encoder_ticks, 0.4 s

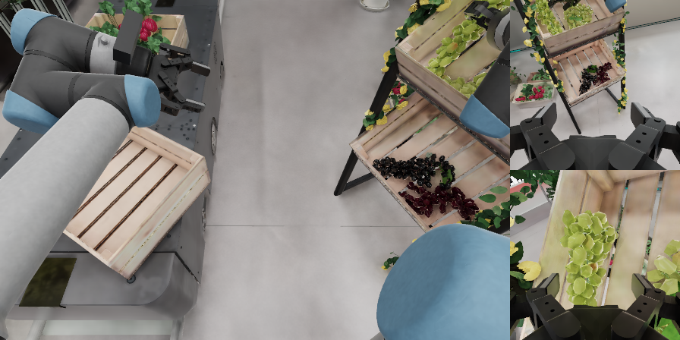R joints -212 -74 84 -165 -82 17, 738 -514 485, 83 -36 -42, -51 -80 -32, 85. L joints -186 -77 86 -117 -154 81, 598 96 437, 4 -91 -42, -98 4 -17, 85. Camera 148 -9 800, 57 0 -82, 0 -100 0
-365,1203,3003,174,1115,2241,85,-70,1171,3025,722,298,2973,85

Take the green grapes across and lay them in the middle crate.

-377,1147,3052,185,1126,2236,85,-70,1171,3025,722,298,2973,85
